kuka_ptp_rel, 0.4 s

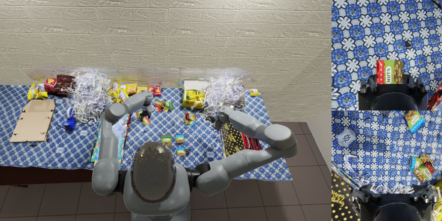R joints 75 32 -143 107 -2 12 -36, 420 -404 159, 21 6 -98, 70 69 19, 102. L joints -17 -82 102 -48 -19 -21 66, 545 111 16, -17 10 -98, -52 84 17, 65. Camera -90 -27 1339, 48 -3 -88, -4 -100 1

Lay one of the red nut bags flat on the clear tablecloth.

R: GRIP(101.8)
L: PTP_REL {A1 -0.53, A2 0.13, A3 -0.20, A4 -0.44, A5 -0.09, A6 0.12, A7 0.51}
L: GRIP(62.8)
